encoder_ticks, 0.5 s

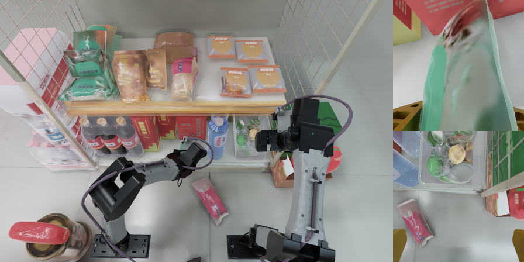R joints -13 75 93 -81 -6 -12, 275 -292 423, 47 1 -88, 3 -100 0, 93. L joints -44 107 58 -11 -30 -23, 356 24 169, 67 7 -74, -14 -97 -22, 51. Camera -97 -38 1048, 55 1 -83, 1 -100 -1
1902,2900,3107,1132,1975,1906,93,1546,3261,2708,1921,1701,1790,51

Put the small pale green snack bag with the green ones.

1902,2900,3107,1132,1975,1906,94,1534,3241,2700,1911,1705,1781,50
